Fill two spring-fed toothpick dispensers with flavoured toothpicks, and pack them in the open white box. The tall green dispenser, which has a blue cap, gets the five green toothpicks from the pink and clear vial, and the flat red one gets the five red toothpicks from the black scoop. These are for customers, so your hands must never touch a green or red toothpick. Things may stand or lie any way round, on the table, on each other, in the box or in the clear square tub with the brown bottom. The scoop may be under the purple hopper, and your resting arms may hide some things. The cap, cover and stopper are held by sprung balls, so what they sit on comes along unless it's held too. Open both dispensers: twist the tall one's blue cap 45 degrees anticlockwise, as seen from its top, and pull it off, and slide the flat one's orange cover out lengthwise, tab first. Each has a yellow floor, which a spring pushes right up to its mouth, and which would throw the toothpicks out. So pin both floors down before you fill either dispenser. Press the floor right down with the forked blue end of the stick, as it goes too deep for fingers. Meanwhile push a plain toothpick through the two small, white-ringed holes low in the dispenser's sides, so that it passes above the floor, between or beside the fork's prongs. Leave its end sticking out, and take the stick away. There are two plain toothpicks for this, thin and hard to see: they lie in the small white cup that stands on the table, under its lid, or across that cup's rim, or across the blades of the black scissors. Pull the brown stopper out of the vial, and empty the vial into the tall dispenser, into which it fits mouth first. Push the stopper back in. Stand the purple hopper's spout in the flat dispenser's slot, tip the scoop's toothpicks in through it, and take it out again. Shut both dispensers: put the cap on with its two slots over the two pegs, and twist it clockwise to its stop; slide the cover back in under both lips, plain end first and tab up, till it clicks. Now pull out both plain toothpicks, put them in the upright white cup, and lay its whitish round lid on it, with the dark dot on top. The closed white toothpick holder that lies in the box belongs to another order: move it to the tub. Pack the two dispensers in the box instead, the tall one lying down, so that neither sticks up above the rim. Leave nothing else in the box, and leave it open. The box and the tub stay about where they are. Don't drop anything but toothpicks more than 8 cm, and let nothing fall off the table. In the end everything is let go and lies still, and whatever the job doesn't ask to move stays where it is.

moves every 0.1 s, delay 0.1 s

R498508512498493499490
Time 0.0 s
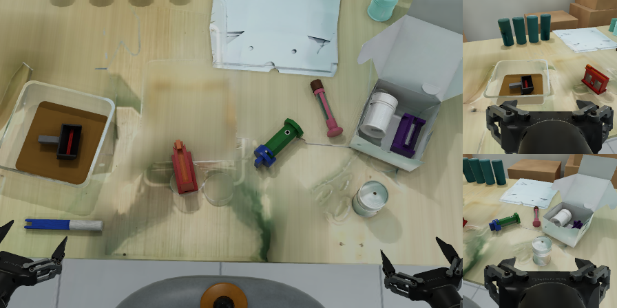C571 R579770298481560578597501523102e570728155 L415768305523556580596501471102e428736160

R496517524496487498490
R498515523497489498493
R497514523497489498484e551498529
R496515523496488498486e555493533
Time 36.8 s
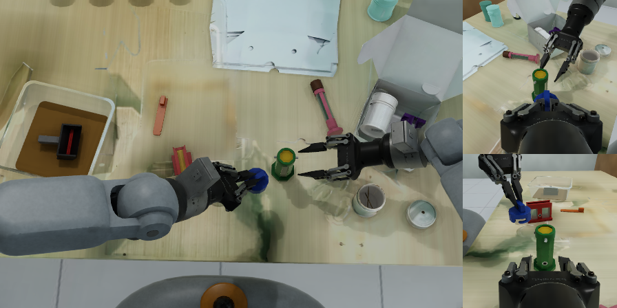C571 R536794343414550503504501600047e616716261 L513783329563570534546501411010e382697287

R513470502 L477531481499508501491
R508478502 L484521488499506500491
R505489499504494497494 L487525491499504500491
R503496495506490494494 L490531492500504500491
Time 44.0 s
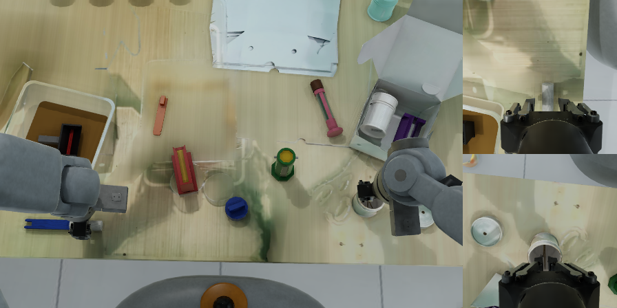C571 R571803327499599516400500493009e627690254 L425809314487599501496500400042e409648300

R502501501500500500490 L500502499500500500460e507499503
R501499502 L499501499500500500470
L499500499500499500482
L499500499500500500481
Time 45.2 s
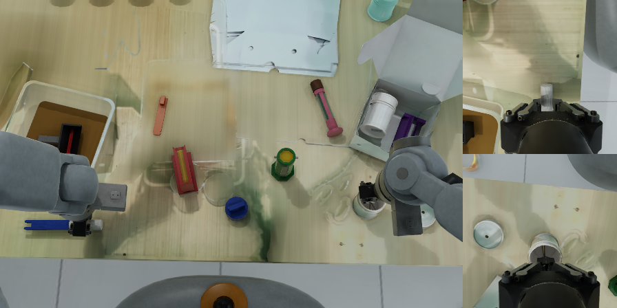C571 R572795326499599514400500494001e627687254 L428801314491600500497499400020e409643297

R494447509500505503499 L539457513501500484490
R494470509498508504499 L538467513501500484490
R495491508497510504499 L534475512501500486490e476497482
R496503506496511503499 L531479510500500487490e476502485
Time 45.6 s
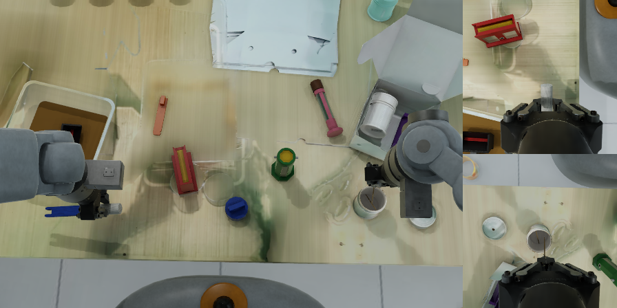C571 R569783329495599510400494506001e628683254 L444787318515599499497500400020e401634287

R499503504498507502499 L521486508500500491490
R498504504498507502499 L521487509501500492490
R496506504497510503499e496496509 L528484509500500489490
R496508504496511504499e495496511 L532481511500500486490
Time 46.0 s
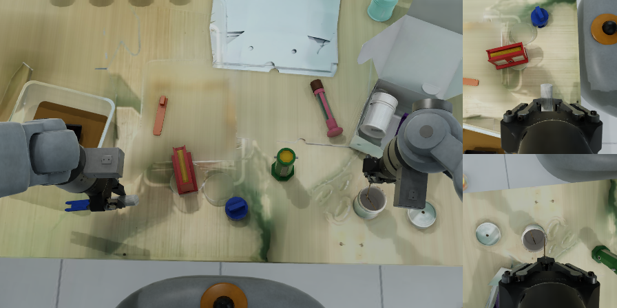C571 R567785330492599507402491519001e626683257 L454781321529596499496500400020e395635284

R497507504496511504499 L531481512500499486490
R497506505495512504499 L532482511500499486490
R496507505495511504499 L532483510500500487490e483515496
R497508504496511503499 L531483510500500487490e483518497
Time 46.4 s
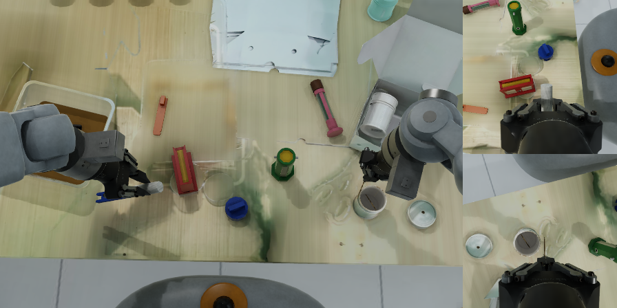C571 R565786332487599503407487533001e625682260 L464774325544590499497500400020e391638282

R496509503496512503499 L533482511500500486490
R495509503495511504499 L532483510500500487490
R496509503495511504499 L532484510500499487490
R497508504495512504499 L533483510500499486490
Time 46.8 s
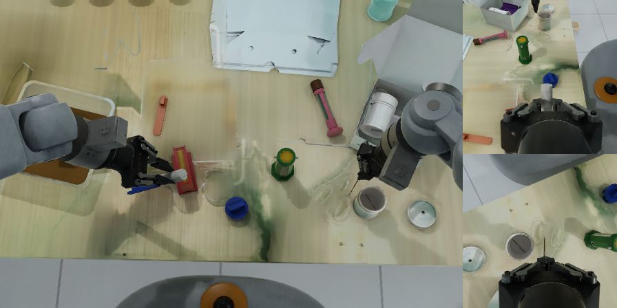C571 R563789333480598498415484550001e623684263 L479767329563578499497501400020e387645283

R496508503496511504499 L531484509500500486490e491521504
R496508504496511504499 L530485510499500487490e492523505
R495508503495512504499 L532484510499500486490
R496508504495511504499 L532484510500500486490
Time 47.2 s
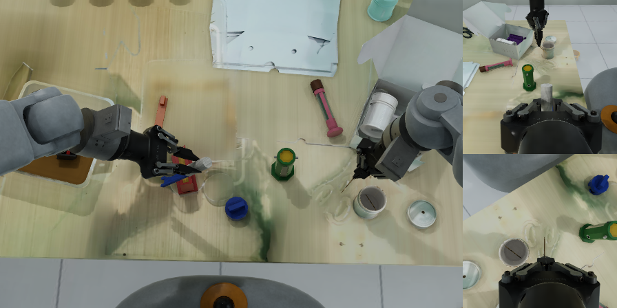C571 R561792334474596496425482564001e622685265 L492760333577564498497501400020e386652285

R496508504495511504499 L531485509500500487490
R496509504496512504499 L532485509499500487490
R496508503496511503499 L531486509499500487490e501524510
R496509503495511504499 L531487510500500487490e501528510
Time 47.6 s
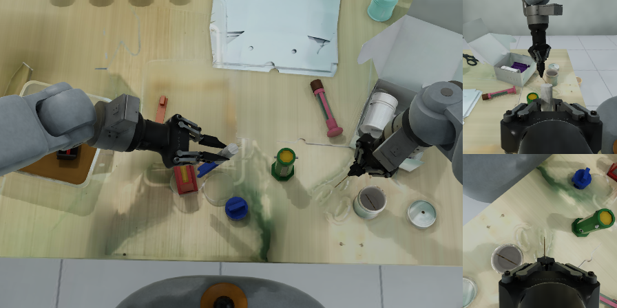C571 R559794336467594495438483576001e621688266 L504754336587549498497501400020e387660290

R495508504495512504499e498513501 L533486510500499485490
R497509504496512503499e499513499 L531487509499499487490
R494509503495512504499 L531490509499500487490
R494509503495512505499 L534490511500500485490
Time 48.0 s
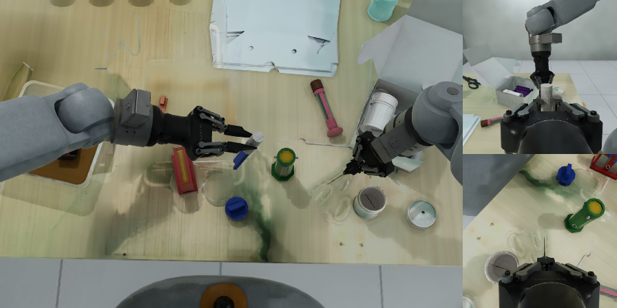C571 R556797338461592494452485587001e621691267 L517749340595531498498501400020e390670295

R495508503496511504499 L530494509499500487490
R496509503495512504499 L528502508499500488490e512540511
R494509504494513505499 L527506510500500488490e512546509
R497509503496510504499 L520508506499499491490
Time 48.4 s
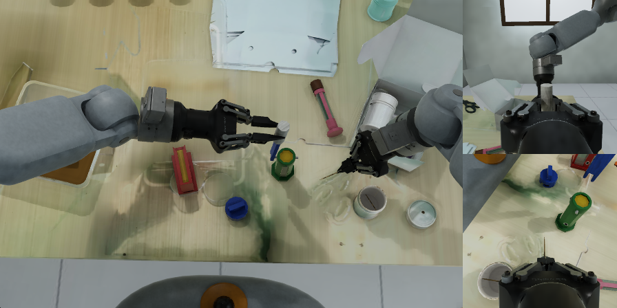C571 R554799339455589495467488594001e620693267 L527749343599516497497501400020e395680299

R496509503496512504499 L509504504500499497490
R493510504494515505499 L502500503
R494512505493517506499 L501498502e496509496
R494512505493516506499 L501498501e495511496
